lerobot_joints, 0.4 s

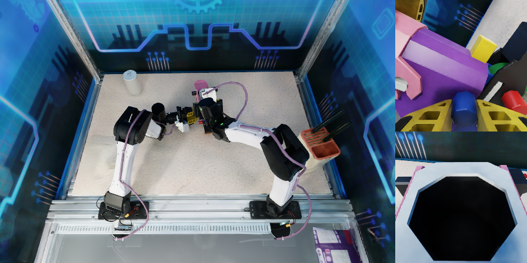R joints 41 104 64 11 29 14, 431 -35 158, 89 14 -43, 16 -99 1, 73. L joints -18 140 65 75 63 62, 426 12 69, 16 -99 -1, -46 -6 -89, 19. Camera -164 -8 951, 49 1 -87, 0 -100 -2
{"right_j1.pos": 41.2, "right_j2.pos": 103.5, "right_j3.pos": 63.6, "right_j4.pos": 11.0, "right_j5.pos": 29.1, "right_j6.pos": 14.4, "right_grip.pos": 78, "left_j1.pos": -17.8, "left_j2.pos": 140.2, "left_j3.pos": 65.2, "left_j4.pos": 74.8, "left_j5.pos": 63.1, "left_j6.pos": 62.3, "left_grip.pos": 21}

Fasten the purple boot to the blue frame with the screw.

{"right_j1.pos": 41.2, "right_j2.pos": 103.5, "right_j3.pos": 63.6, "right_j4.pos": 11.0, "right_j5.pos": 29.3, "right_j6.pos": 14.6, "right_grip.pos": 65, "left_j1.pos": -18.1, "left_j2.pos": 140.1, "left_j3.pos": 64.9, "left_j4.pos": 75.7, "left_j5.pos": 63.3, "left_j6.pos": 101.5, "left_grip.pos": 8}
